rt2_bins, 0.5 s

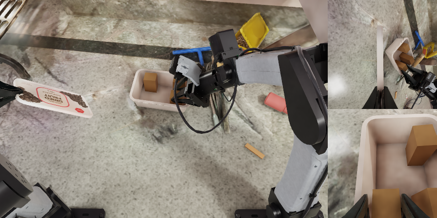R 330 -21 70, 11 76 -64, 99 -16 -2, 33. L 225 321 237, 50 -44 -75, 57 -48 67, 5. Camera -120 -10 730, 52 3 -85, 1 -100 -3

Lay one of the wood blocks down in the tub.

0 128 128 128 127 128 127 211 128 128 128 128 128 128 255
